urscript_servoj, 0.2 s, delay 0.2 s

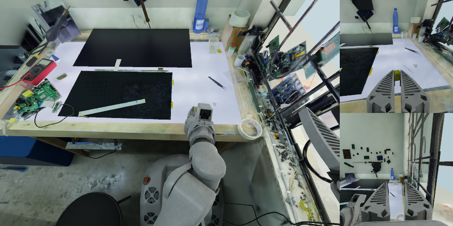R joints -147 -2 10 -168 10 -5 5, 374 -227 312, 99 9 -7, 9 -100 0, 59. L joints 80 -5 34 -119 -12 52 37, 542 -30 39, 82 -8 -56, -9 -100 1, 19. Camera 233 75 551, 49 2 -87, 4 -100 -1
servoj([-2.5648, -0.0327, 0.1797, -2.9354, 0.1745, -0.0921, 0.0904]) # right
rq_move(130) # right
servoj([1.3902, -0.0811, 0.5862, -2.0725, -0.2059, 0.9162, 0.6443]) # left
rq_move(215) # left

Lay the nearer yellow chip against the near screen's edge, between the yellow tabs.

rq_move(127) # right
servoj([1.2889, -0.0674, 0.4700, -2.0390, -0.2474, 0.9701, 0.5771]) # left
rq_move(225) # left
